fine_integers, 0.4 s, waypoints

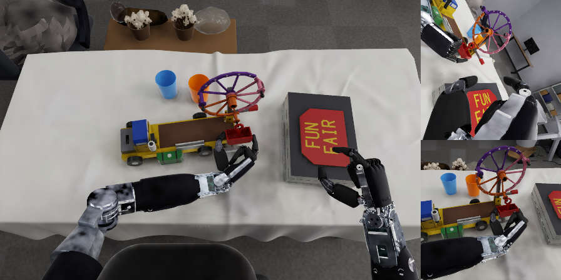R 322 -283 201, 77 60 -22, 51 -38 77, 44, tips 28 8 145, 17 73 142, 2 26 75, -14 30 76, -32 34 79. L 445 -105 64, 99 -12 4, -12 -99 0, 73, tips -16 0 142, -7 95 137, 6 33 70, 22 35 69, 39 39 69. Camera 112 -23 772, 42 0 -91, -1 -100 0
32217,-28267,20118,16559,16500,18529,4370,2813,801,14548,1689,7326,14237,179,2642,7473,-1443,2963,7613,-3173,3367,7885,44546,-10503,6432,21193,-1183,21965,7293,-1605,48,14249,-674,9482,13710,565,3314,6957,2206,3459,6857,3870,3867,6945

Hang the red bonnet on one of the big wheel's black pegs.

32217,-28267,20117,16546,16504,18535,5001,2805,884,14537,1685,7276,14232,180,2645,7466,-1443,2963,7613,-3173,3367,7885,45240,-10501,6412,21159,-1228,22009,2733,-1606,19,14248,-674,9480,13710,565,3314,6957,2206,3459,6857,3870,3867,6944
